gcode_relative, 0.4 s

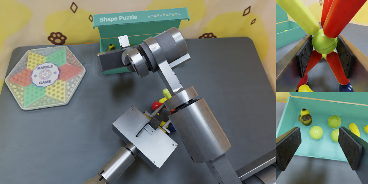R 687 11 92, 63 16 -76, 26 -97 1, 52. L 490 -141 86, 73 -66 -19, -67 -74 -1, 33. Camera 285 -43 647, 41 1 -91, 1 -100 -1

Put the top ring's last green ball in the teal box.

T1 G91 G1 X-25.8 Y-59.3 Z40.5 A-0.6 B2.1 C2.3 S52.4
T2 G91 G1 X0.0 Y0.0 Z0.0 A0.0 B0.0 C0.0 S26.2
